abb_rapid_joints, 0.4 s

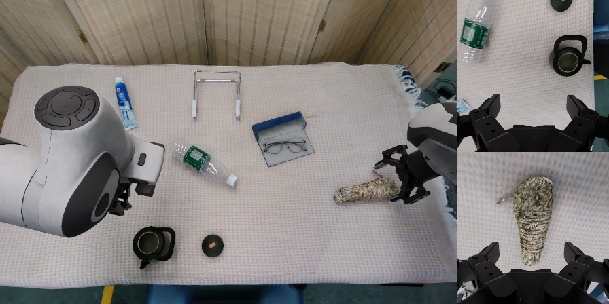R joints -24 18 -3 -126 21 129 -12, 462 -430 89, -8 33 -94, -97 -25 -1, 85. L joints -3 -29 -6 -154 2 125 41, 369 203 248, 2 8 -100, -99 11 -1, 85. Camera 190 -19 858, 41 3 -91, 6 -100 0
T_ROB_R: MoveAbsJ [-23.8,17.9,-3.2,-126.1,20.9,128.7,-11.9], vmax, fine, tool0;
T_ROB_R: g_MoveTo 84.7;
T_ROB_L: MoveAbsJ [-3.3,-28.8,-6.5,-153.7,1.8,125.4,41.3], vmax, fine, tool0;
T_ROB_L: g_MoveTo 85.0;

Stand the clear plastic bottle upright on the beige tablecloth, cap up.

T_ROB_R: MoveAbsJ [-23.6,14.1,-3.8,-125.7,19.1,124.4,-9.8], vmax, fine, tool0;
T_ROB_R: g_MoveTo 85.0;
T_ROB_L: MoveAbsJ [-3.5,-19.7,-11.3,-150.9,6.5,131.9,37.5], vmax, fine, tool0;
